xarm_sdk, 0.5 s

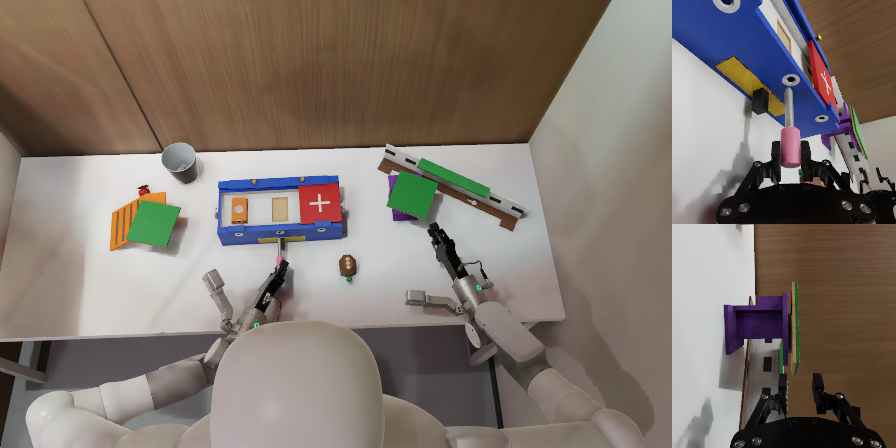R 515 -290 91, 93 37 0, 0 0 100, 24. L 447 77 60, 89 -39 -25, 2 -50 87, 18. Camera 1 -25 1228, 43 -2 -90, -3 -100 1
right.set_servo_cartesian([514.8, -290.0, 91.0, 90.3, 0.2, 111.6])
right.set_gripper_position(288)
left.set_servo_cartesian([446.5, 77.3, 60.3, 105.8, -25.8, 59.4])
left.set_gripper_position(215)

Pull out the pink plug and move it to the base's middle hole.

right.set_servo_cartesian([514.8, -289.8, 91.0, 90.4, 0.2, 111.6])
right.set_gripper_position(284)
left.set_servo_cartesian([460.6, 76.7, 61.0, 105.5, -25.9, 58.6])
left.set_gripper_position(0)
